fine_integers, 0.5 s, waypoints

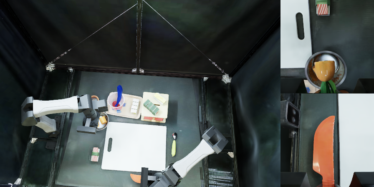R -244 -141 55, 3 43 -90, 100 -5 1, 18. L 75 206 133, -16 -1 -99, 8 100 -2, 24. Camera -266 -26 1324, 38 -1 -93, 3 -100 2
-24431,-14081,5505,-20292,-19414,-4654,1823,7474,20595,13285,-1268,-29800,234,2410

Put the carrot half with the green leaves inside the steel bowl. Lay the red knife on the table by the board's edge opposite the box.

-25633,-13973,4850,-20218,-19262,-4542,592,8651,20977,11869,-1321,-30076,-34,1156
